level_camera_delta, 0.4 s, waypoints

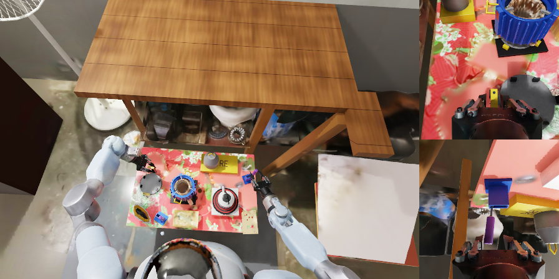R 265 1239 425, -25 42 87, -96 -1 -27, 39. L -285 1321 462, 49 87 -10, -21 1 -98, 28. Camera 1362, 2 89 45, 100 -2 0

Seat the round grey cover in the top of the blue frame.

R500500500500500500501 L502501499499500500472
